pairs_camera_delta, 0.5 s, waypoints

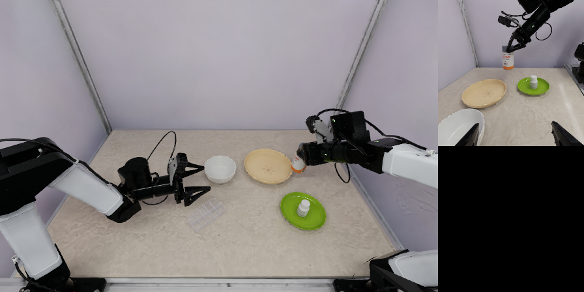R 289 19 699, -23 1 97, -96 18 -23, 51. L -47 97 633, 96 -15 22, 26 67 -70, 74. Camera 653, 0 -77 -63

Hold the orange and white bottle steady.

R: position x=-76 y=+49 z=-54 rotation rx=-1.5 ry=-6.7 rz=-6.1 grip=-6 | L: position x=+75 y=+34 z=+2 rotation rx=-3.4 ry=+12.6 rz=+14.3 grip=+1
